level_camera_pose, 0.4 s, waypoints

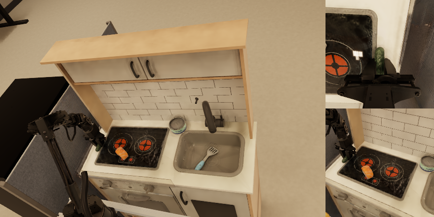R -529 832 686, 1 100 1, -98 0 21, 19. Camera 916, -21 70 68, 96 29 0
R368708421501600501402500521019

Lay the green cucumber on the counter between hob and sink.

R368703421501600501402500522005
